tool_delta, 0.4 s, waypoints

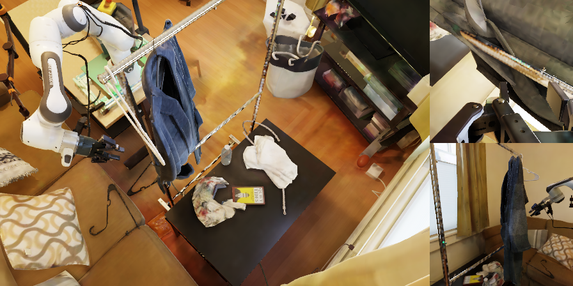R -375 1173 551, 83 56 3, 52 -78 35, 45. Camera 1827, 0 89 46, 100 0 0

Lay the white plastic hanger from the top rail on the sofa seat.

R500635390479493519499
